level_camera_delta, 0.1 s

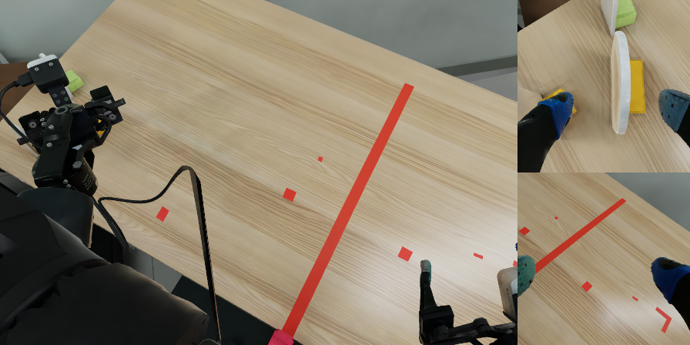R 237 447 101, -6 43 90, 97 -20 16, 95. L -322 601 385, -41 69 59, 86 8 50, 71. Camera 675, 0 91 41, 100 0 0

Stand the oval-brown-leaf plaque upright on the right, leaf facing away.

L500500500500500500495
